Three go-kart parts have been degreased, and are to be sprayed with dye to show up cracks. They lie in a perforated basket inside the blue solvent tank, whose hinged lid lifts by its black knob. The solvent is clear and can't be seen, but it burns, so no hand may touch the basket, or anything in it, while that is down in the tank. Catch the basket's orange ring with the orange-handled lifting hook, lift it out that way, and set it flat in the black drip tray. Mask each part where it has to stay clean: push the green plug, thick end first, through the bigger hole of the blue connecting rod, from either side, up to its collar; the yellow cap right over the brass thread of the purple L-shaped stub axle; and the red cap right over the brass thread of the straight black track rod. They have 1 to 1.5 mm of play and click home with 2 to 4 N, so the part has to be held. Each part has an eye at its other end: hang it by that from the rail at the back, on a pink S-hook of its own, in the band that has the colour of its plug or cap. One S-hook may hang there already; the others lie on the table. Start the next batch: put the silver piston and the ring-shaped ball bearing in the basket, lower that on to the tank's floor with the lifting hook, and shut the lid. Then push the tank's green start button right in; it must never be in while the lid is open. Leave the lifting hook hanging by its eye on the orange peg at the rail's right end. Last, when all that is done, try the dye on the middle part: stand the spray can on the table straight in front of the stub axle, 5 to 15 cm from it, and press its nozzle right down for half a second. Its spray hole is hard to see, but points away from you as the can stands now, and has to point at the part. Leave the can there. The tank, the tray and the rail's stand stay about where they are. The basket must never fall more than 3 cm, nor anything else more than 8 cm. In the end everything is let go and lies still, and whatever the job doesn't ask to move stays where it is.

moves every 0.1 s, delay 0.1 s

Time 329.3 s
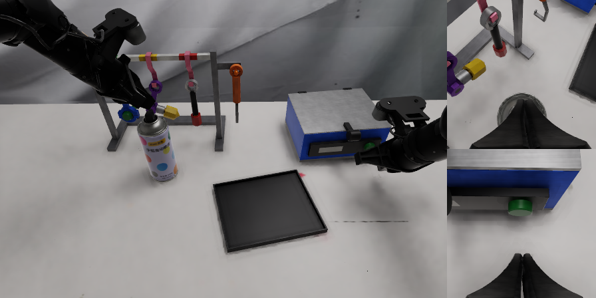C543 R574611356497586550600499507000 L464575366543582537563501422000

hold
L498506500
L496512501
L496516500
L496518499
L498517499
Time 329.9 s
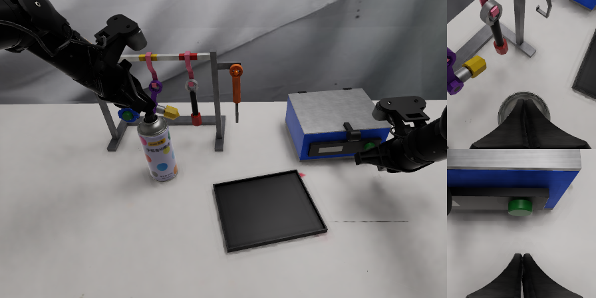C543 R574611356497586550600499507000 L463578366543583537563502422000

L498515499
L498512499
L497511497
L497511496
L497511496
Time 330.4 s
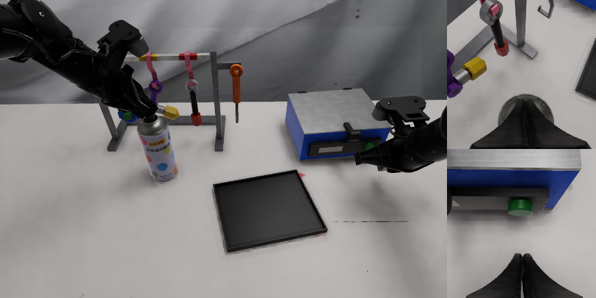C543 R574611356497586550600499507000 L464579367544581539563503423000

L497511495
L497510495
L497509496
L497508496
L498498496
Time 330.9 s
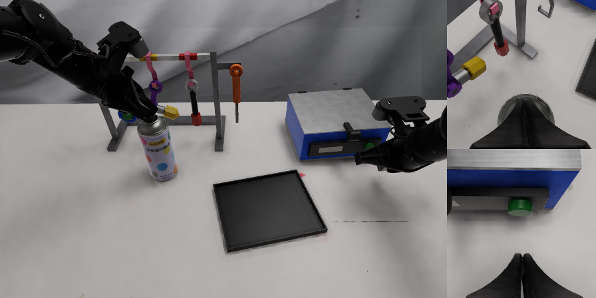C543 R574611356497586550600499507000 L464580367544581539563503423000

L499488496
L499480497
L501472498
L501476499
L502479502
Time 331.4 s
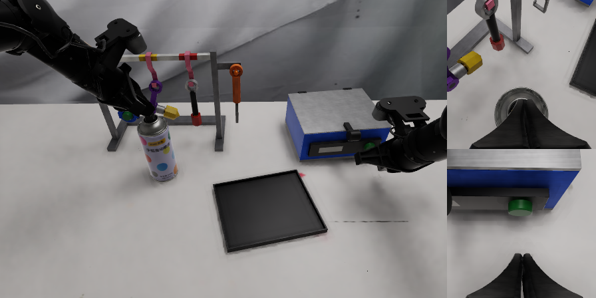C543 R574611356497586550600499507000 L463578365543584534562499422000

L503481504504500499500
L503482504504500498500
L503483504504500498500
L503483505504500499500
L503485504503500499500
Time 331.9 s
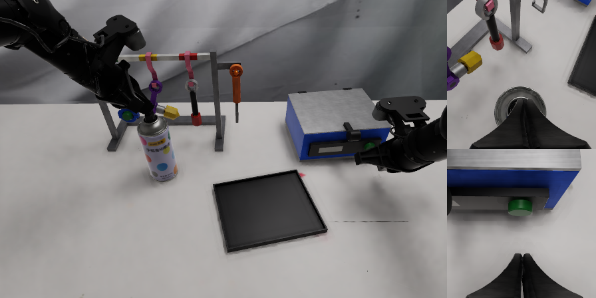C543 R574611356497586550600499507000 L463576365543584534562500422000

L503488502
L501493500
L501496499
L500498500
hold
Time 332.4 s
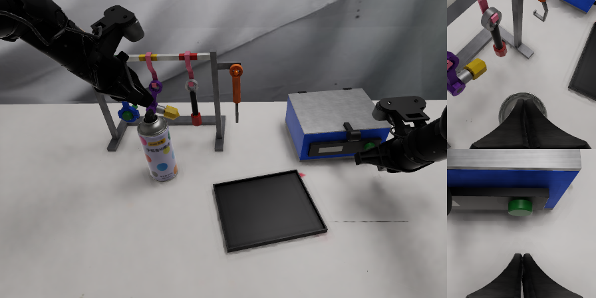C543 R574611356497586550600499507000 L463573366544583536562501422000

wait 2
R501490502503500500520 L495492495502499500532
R502480503506500500520 L489485489503497499532
R502462507510501500540 L481473479505496499540
R503448510514501500540 L474467474506494499532
R505449510513502500527 L479472480506495499519
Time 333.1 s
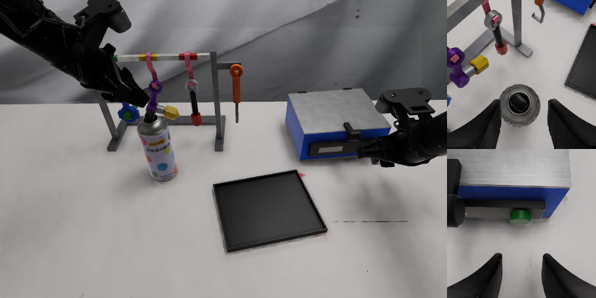C543 R574605357497583556600498507042 L460566361543581540564503424047

R505458509511501499509 L486482487504496499506
R504466508509501500500 L491492492
R503472507508501500500 L494498494
R503475506507501500500 L495499495500499500500
R503481505505501500500 L497501496
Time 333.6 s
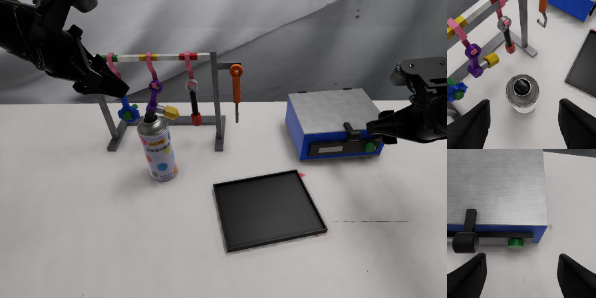C543 R575591359498576565600497506060 L455558357542578546567507427059

R503483505504501500500 L498503497
R503484506504501500500 L498505498
R503483505504501500500 L499506498
R503483505504501500500 L499506499
R503484504504501500500 L499505499
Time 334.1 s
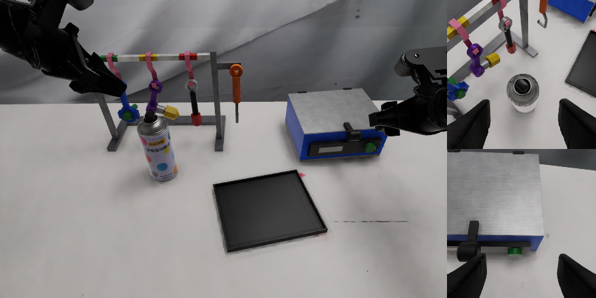C543 R575587361499573568600496506060 L454557356542578547568507427059

R503484504504501500500 L499504499
R502487503503501500500 L500503499
R502490503
R502492503
R502492503
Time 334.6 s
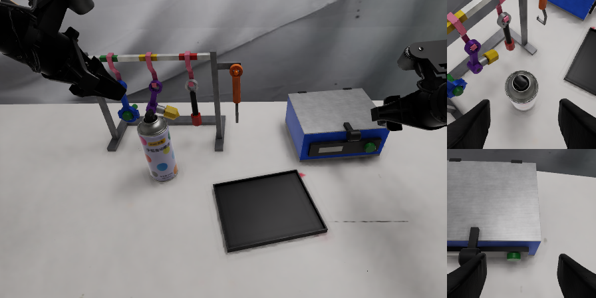C543 R575585361499572570600496505060 L454558356542579546568507427059

R502492503
R502492503
R501494502
R501497501
hold
